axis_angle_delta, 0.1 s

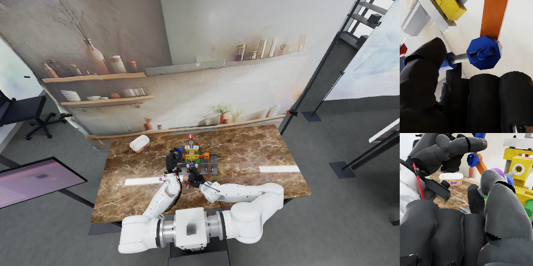R 384 -7 253, 98 8 18, -7 -70 71, 9, tips 17 -134 201, 20 -151 184, -24 -127 100, -12 -128 91, 9 -120 81. L 491 65 300, 50 -81 29, 79 57 23, 14, tips -17 131 200, -10 147 189, -28 125 101, -16 123 93, 2 118 87. Camera -116 -40 1262, 62 -4 -79, -9 -100 -2

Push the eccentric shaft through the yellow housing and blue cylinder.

right position: 0.0 0.0 0.0; gripper: 0.0; thumb: 0.0 0.0 0.0; index: 0.0 0.0 0.0
left position: -0.2 -1.0 -0.1; rotation: 0.98 -0.20 -0.05 10.2; gripper: 0.0; thumb: 0.0 0.0 0.0; index: 0.0 0.0 0.0; middle: 0.0 0.0 0.0
